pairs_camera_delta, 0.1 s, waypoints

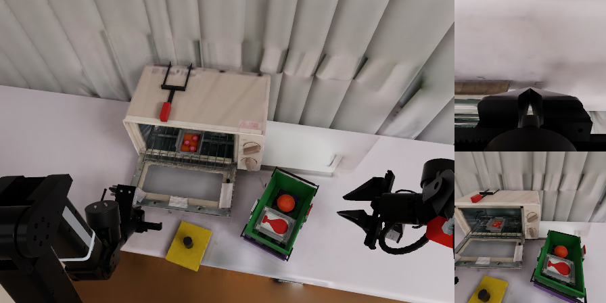R 256 117 657, -60 10 79, 49 -73 47, 40. L -235 156 808, 11 -24 96, -99 -11 9, 0. Camera 793, 0 -53 -84

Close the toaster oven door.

R: position x=+24 y=+0 z=-11 rotation rx=+0.0 ry=-0.9 rz=-0.4 grip=+1 | L: position x=+1 y=-22 z=-22 rotation rx=+1.1 ry=-0.1 rz=+0.0
